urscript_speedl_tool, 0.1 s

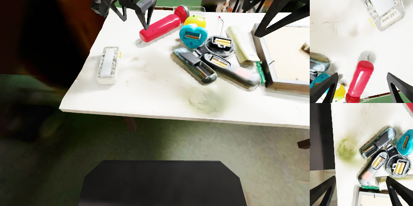R 181 133 261, -27 96 3, 8 0 100, 84. L -59 226 416, 10 99 10, -82 2 58, 83. Base. Camera 326, 0 86 51, 100 0 0

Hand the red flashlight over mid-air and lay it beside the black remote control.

speedl(in_tool([0.000, 0.000, 0.000, 0.00, 0.00, 0.00]), a=5) # right
rq_move(39) # right
speedl(in_tool([-0.079, -0.001, 0.020, 0.11, -0.10, 0.15]), a=5) # left
rq_move(39) # left
set_base([0.000, 0.000, 0.00])
